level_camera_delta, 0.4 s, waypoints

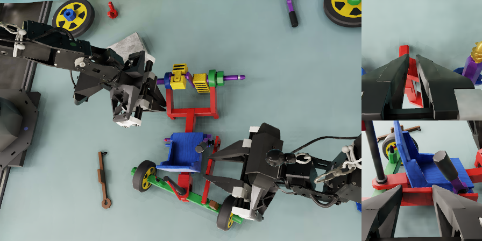R -114 624 162, -93 26 24, 26 2 97, 29. L -230 665 315, 39 92 -11, 17 5 98, 6. Camera 707, -25 89 37, 96 27 0

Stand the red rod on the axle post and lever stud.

R499500503500496500488 L500500500500500500499
